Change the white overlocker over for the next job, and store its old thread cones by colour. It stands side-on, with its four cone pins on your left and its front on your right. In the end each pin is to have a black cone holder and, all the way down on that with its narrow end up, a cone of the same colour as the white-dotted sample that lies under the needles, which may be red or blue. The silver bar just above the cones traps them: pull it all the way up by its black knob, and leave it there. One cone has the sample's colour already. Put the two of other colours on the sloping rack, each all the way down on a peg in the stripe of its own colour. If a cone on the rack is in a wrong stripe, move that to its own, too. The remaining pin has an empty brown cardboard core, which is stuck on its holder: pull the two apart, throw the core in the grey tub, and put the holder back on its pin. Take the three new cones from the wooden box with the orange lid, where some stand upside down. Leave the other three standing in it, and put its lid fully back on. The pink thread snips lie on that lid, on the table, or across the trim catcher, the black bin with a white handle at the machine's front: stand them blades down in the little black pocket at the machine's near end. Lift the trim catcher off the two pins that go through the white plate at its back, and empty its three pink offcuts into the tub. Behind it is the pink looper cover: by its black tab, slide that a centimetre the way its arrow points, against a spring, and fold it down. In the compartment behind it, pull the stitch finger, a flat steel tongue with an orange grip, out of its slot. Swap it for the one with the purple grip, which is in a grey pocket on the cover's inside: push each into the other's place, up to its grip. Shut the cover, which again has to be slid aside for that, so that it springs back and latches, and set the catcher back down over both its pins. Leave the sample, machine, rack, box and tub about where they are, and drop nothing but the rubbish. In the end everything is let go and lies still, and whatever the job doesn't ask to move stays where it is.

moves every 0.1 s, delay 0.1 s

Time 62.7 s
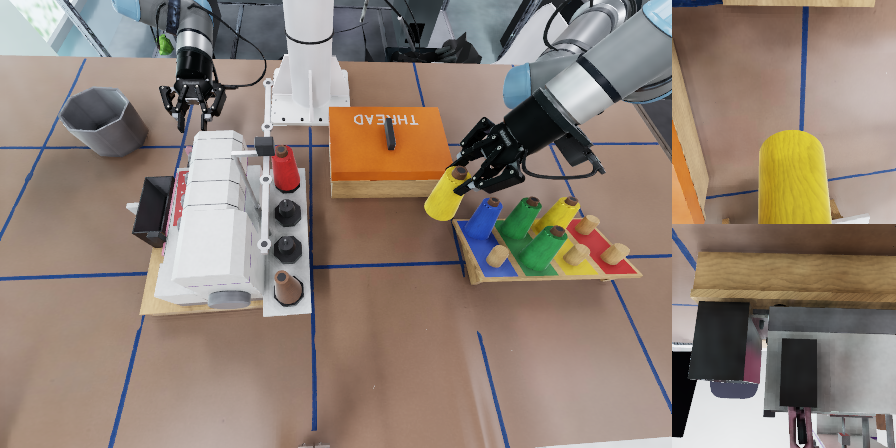C566 R427624361506525404600504508045 L563609322450585484504483401049

L608504499494500500490
L608504500494500500490
L608504500494500500490
L608504500494500500490
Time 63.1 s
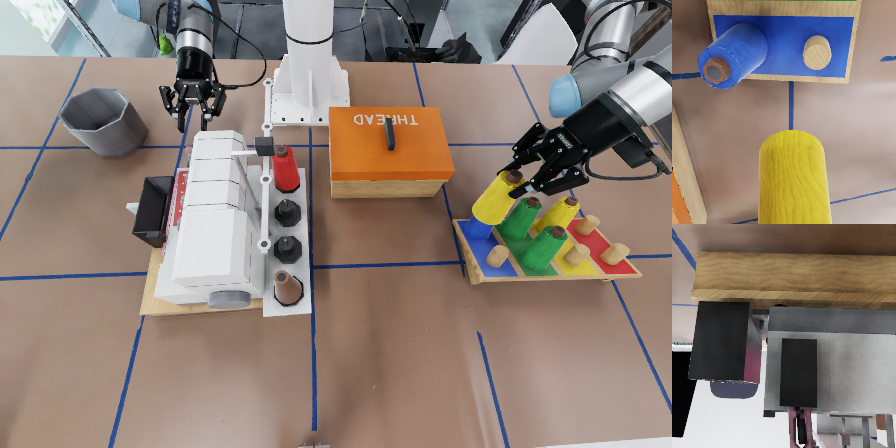C566 R427624361506525404600504508045 L589610321450584479504478402049

L608504500494500500490
L608504500494500500490
L608504500494500499490
L608504500494500499490
